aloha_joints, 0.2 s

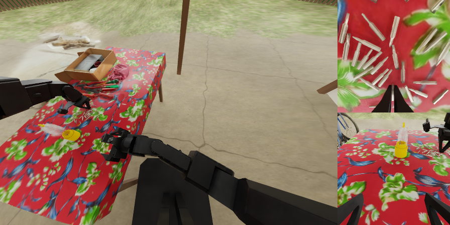R joints -9 -7 62 -88 -7 21 25, 309 294 92, 10 96 -27, 99 -11 0, 83. L joints 66 -54 -105 38 -94 33 51, 552 551 12, -1 0 -100, 36 93 0, 3. Torso joints 71. Base. Camera 217 26 521, 51 1 -86, 1 -100 0
[1.146, -0.938, -1.840, 0.661, -1.645, 0.583, 0.887, 0.03, -0.154, -0.128, 1.084, -1.532, -0.128, 0.363, 0.428, 0.83, 0.071, 0.000, 0.000, 0.000]

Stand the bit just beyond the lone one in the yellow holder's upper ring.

[1.193, -1.002, -1.838, 0.780, -1.592, 0.451, 0.984, 0.00, -0.154, -0.128, 1.084, -1.532, -0.128, 0.363, 0.428, 0.82, 0.071, 0.000, 0.000, -0.001]
